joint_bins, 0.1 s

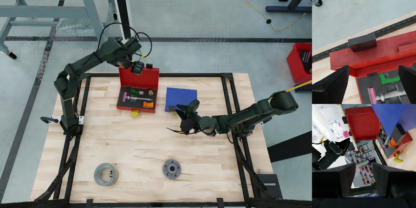R joints 12 79 28 32 52 -56, 68 -107 178, 66 73 -19, -37 9 -92, 28. L joints 39 110 109 -72 -16 -28, 301 156 201, 39 -5 -92, -34 -94 -9, 57. Camera -304 10 1007, 43 -1 -90, 0 -100 1

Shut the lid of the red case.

128 128 128 128 128 128 91 129 131 134 126 127 119 184
